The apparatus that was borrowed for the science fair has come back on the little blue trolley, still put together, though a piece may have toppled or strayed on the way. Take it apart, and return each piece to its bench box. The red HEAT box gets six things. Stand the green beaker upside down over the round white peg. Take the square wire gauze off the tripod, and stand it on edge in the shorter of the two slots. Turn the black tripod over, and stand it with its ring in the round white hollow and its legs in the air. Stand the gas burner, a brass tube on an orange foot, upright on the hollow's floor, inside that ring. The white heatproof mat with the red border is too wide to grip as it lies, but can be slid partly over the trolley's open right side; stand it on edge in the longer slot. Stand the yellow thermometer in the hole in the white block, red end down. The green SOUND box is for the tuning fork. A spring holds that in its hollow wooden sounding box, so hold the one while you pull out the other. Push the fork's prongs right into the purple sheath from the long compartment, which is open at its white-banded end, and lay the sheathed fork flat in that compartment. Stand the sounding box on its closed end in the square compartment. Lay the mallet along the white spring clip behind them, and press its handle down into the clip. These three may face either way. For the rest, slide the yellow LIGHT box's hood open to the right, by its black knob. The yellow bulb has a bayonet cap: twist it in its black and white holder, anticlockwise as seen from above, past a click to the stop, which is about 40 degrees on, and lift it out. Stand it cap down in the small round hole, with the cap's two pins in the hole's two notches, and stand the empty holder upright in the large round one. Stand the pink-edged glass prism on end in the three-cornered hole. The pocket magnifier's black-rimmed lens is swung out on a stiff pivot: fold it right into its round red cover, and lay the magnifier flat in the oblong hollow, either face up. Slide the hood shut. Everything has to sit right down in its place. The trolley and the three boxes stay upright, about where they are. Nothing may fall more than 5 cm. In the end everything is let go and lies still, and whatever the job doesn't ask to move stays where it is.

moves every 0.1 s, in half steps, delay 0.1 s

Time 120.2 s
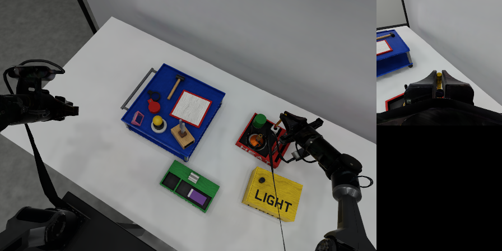C567 R576674336457533584589502546007 L421636324509585551401502514018

R500514488
R499514491
R500514493
R500516493
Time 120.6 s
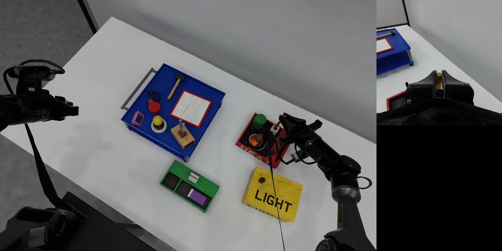C567 R576675336456533584589502546007 L421636324509585551401502514018

R500522493
R501516495501498502494
R502510496
R501516497
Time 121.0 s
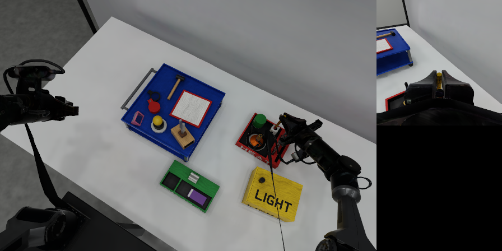C567 R576675336456532584589501546007 L421636324509585551401502514018

R501522497
R501524497
R501526497
R501526497
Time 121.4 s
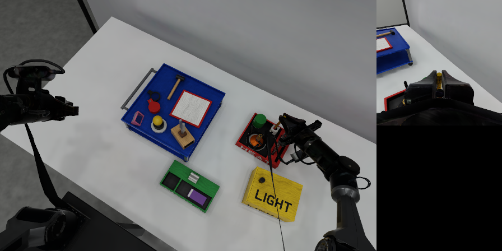C567 R576676336456532584589501546007 L421636324509585551401502514018

R500528496
R500532496
R501538497497500499494
R501540497
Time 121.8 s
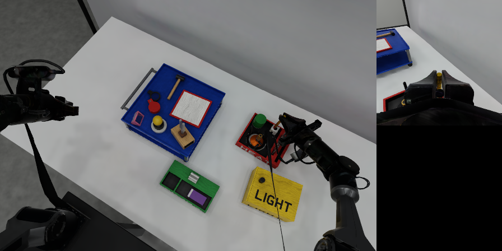C567 R576676336456531584589500546007 L421636324509585551401502514018

R500546496
R498552497
R497554495
R501554495493500500494
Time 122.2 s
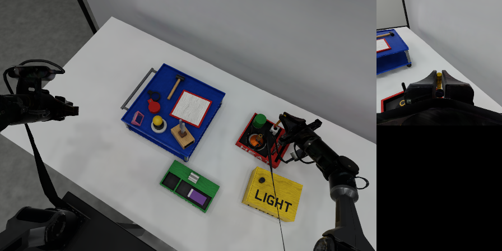C567 R576676337456529585589499546007 L421636324509585551401502514018

R500500500500500500494
hold
R499506498
R499506498
R500500496
R503492494
R503490489
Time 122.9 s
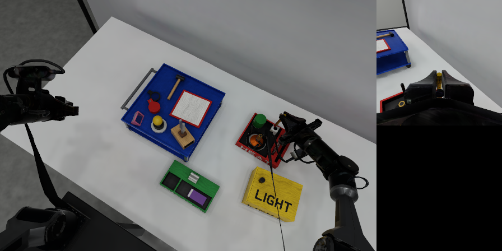C567 R576676337456529585589499546007 L421636324509585551401502514018

R504492484
R504500484
R505506488
R502508492
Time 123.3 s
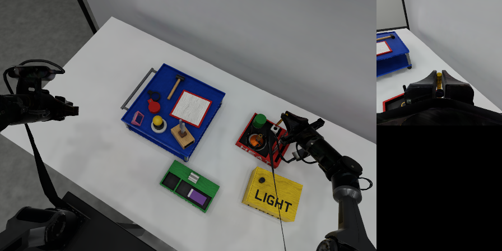C567 R577673336457529585589499546007 L421636324509585551401502514018

R500508493
R500508493
R500508493
R501506495
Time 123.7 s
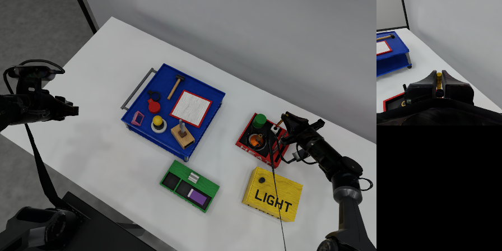C567 R577674336457529585589499546007 L421636324509585551401502514018

R500502496
hold
hold
hold
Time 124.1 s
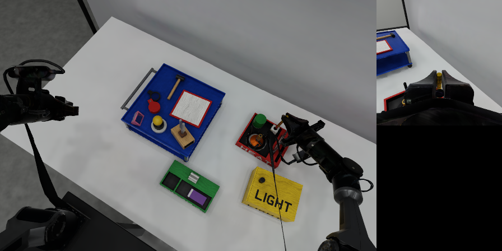C567 R577674335456529585589500546007 L421636324509585551401502514018

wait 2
R500506500
R500510500
R500514500
R500516500
R500520500
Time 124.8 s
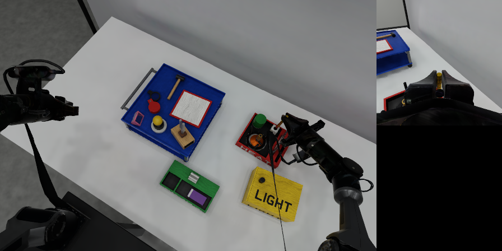C567 R577674335456529585589498546007 L421636324509585551401502514018

R500524500
R501528502
R502530503
R502526503
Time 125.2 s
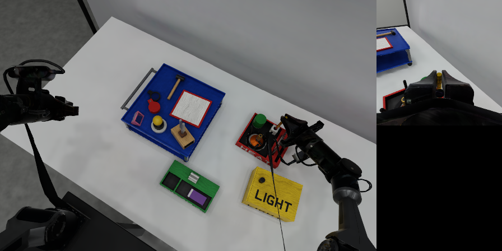C567 R577676335456530585588498547007 L421636324509585551401502514018

R501522506498502501494
R501524506
R501526506
R501526506496502500494
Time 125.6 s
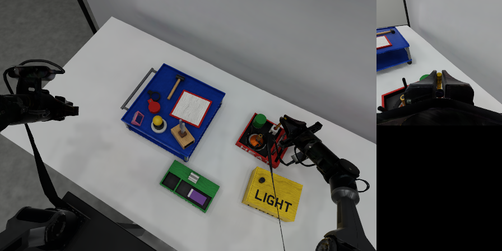C567 R577678335456530585588498547007 L421636324509585551401502514018

R501528506
R501524506
R500526507
R500528507
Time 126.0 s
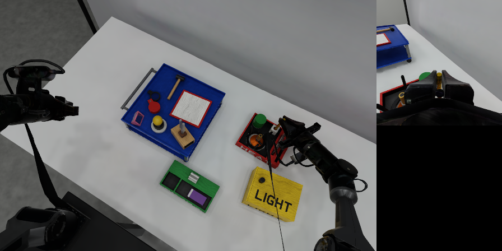C567 R577680335456530584588498547007 L421636324509585551401502514018

R501526506
R501522506
R500516504
R500514504
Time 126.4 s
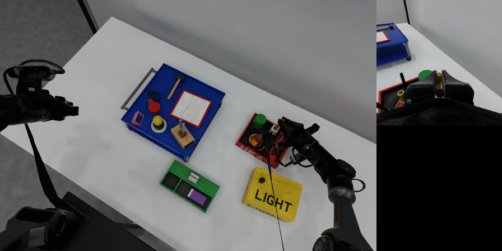C567 R577682336456531584588499547007 L421636324509585551401502514018

R500512504
R500512504
R502512503
R502508503
R504508502
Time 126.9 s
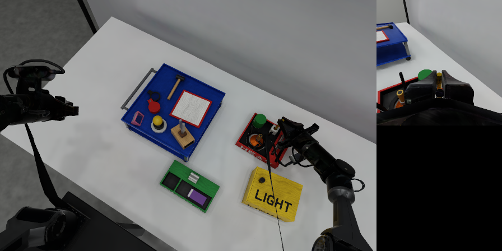C567 R577683336456531584588499547007 L421636324509585551401502514018

R504508502
R500500500500500500494
hold
hold
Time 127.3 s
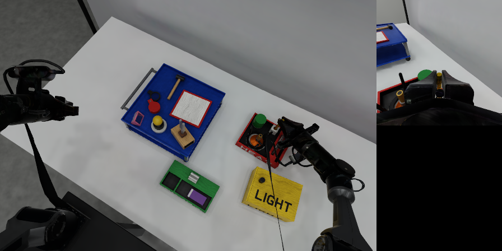C567 R577683336456531584589500546007 L421636324509585551401502514018

hold
R500502500500500500514
R500500500500500500510
R500500500500500500506
R497494499
R497492499
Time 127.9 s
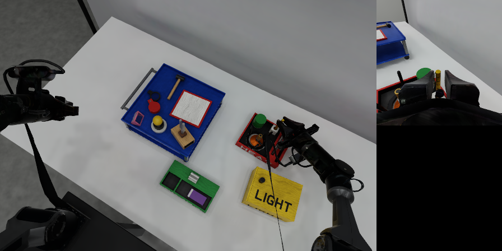C567 R578684336457532584589499546017 L421636324509585551401502514018

R497492499
R508482474500496496500 L514506504498512504530
R519470449498492489500 L528514504495524507530
R515462438499484478500 L543518507493536511516
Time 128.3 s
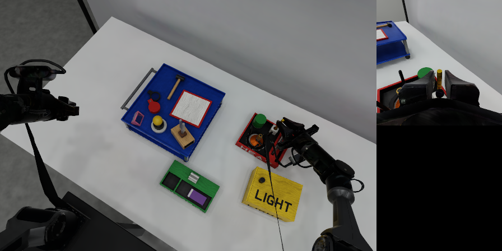C567 R577683334456532584588499547017 L421637324510586550401501517038

R511462436499480466500 L551520508491542512500
R493470448497476460517 L552520507491544512500
R474480460496472458517 L554520506491544512500
R475488466496472458509 L556522505490544511500
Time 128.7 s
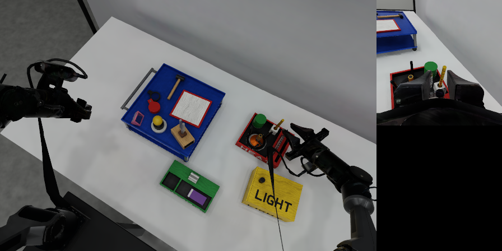C567 R579677326454540579582485555029 L429640326514589543408496538047

R481492467496474458500 L556522505490544511500
R483496466496474458500 L556524505492544509500
R484498465496472458500 L556524505493544511500
R483500463495472456500 L558524504493544511500
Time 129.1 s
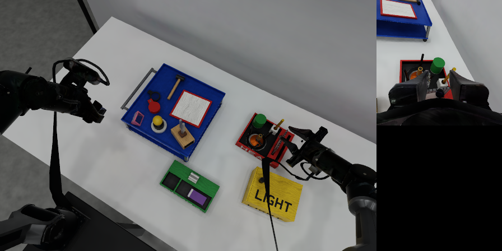C567 R576675321453552571568469567033 L437644327518592534421493560047

R483500463495472456500 L558526504492544509500
R483502463495470456500 L558528504492544509500
R485504462496470458500 L558528504492546509500
R485504462495470459500 L559530502492546507500
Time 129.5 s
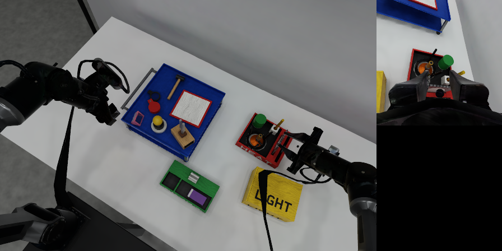C567 R572674315454563562547458577033 L446648329519595525438492578047

R488506463495470459500 L558532501492546507500
R488506463495468459500 L558534501492546507500
R488508463496466458500 L559536502492546507500
R488508463495466459500 L561538501492546507500
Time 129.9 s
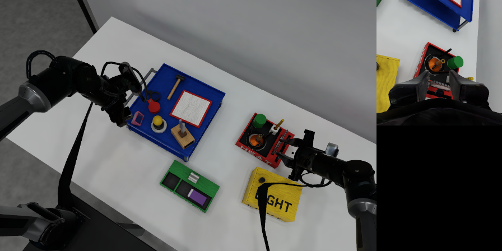C567 R569675310457574553523453585033 L456654331520597516461493592047

R489508465496466461500 L561540501492546507500
R489508465496466461500 L562544499492546507500
R491510464496466461500 L561548497491546505500
R492510466496464461500 L555546496491542505500
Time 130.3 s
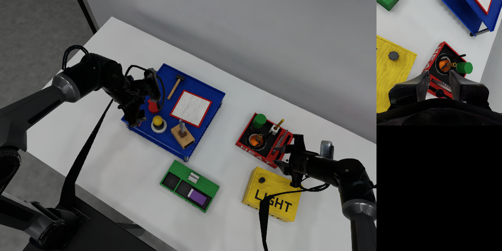C567 R566676304463583543497453588033 L466661333519598508486495599047

R494508469496464461500 L549544497490538503500
R495508471495464464500 L532526495494524501500
R495508471495464464500 L517510493496512500500
R495508471495462464500 L507500492
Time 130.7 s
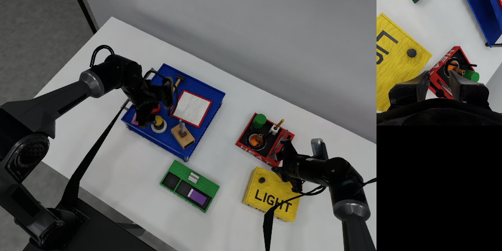C567 R563677299471590533471459586033 L472668334518598501505499600047

R495506471495462464500 L505498493
R494506474495462464500 L505498493
R495506475496462465500 L505498493
R496506477496460465500 L503500494
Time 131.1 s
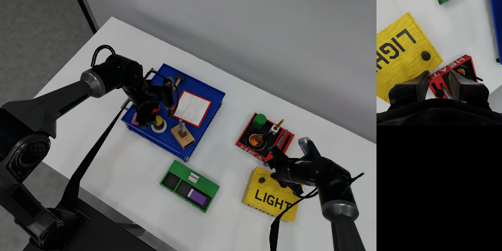C567 R560679294481595524447469579033 L473668333518598500505499600047

R497504479496460465500 L502500496
R497504479497460467500
R496502481496462470500
R500500488498472476500
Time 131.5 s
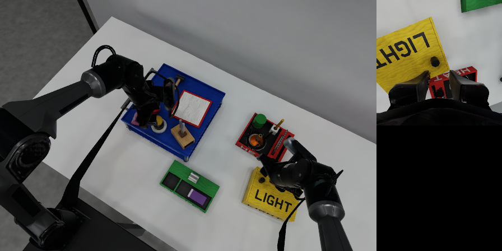C567 R558680290492598518427482566033 L473668333518598499506500600047

R500498493499474478500
R499500491499472478500
R499500491499472478500
R498500492499472478500
